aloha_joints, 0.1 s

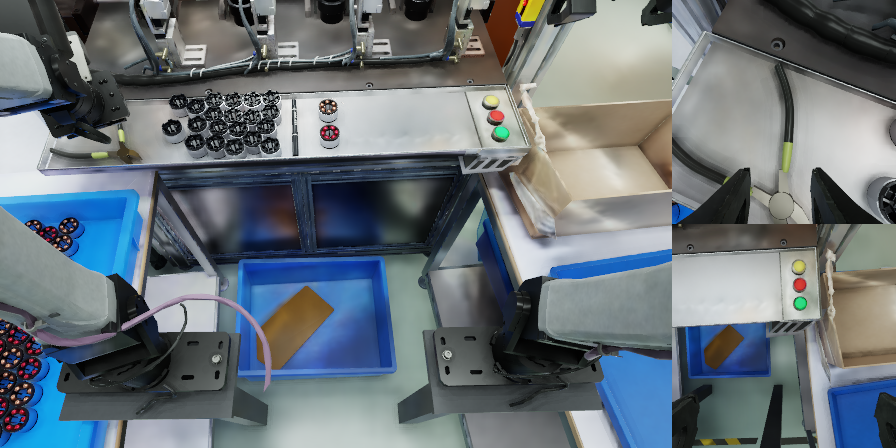R joints -13 74 91 -80 -6 -11, 272 -273 311, 46 1 -89, 0 -100 -1, 90. L joints 18 92 45 -4 -5 -5, 370 361 84, 58 27 -77, 42 -91 0, 30. Camera -96 1 557, 48 -2 -88, -2 -100 1
[0.309, 1.605, 0.786, -0.071, -0.085, -0.095, 0.34, -0.222, 1.298, 1.586, -1.394, -0.106, -0.193, 1.00]

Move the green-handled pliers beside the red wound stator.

[0.315, 1.631, 0.770, -0.033, -0.061, -0.081, 0.33, -0.222, 1.298, 1.586, -1.394, -0.106, -0.193, 1.00]
